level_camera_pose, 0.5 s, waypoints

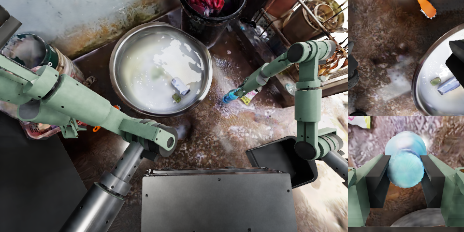R 388 699 256, -1 100 0, -56 0 -83, 27. L -252 495 85, 3 100 -2, -3 2 100, 75. Camera 896, 8 98 17, 100 -8 0
R597675314499600500444500417027 L437624271503600498497502600075

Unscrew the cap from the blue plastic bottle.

R591685318499600500451500413000
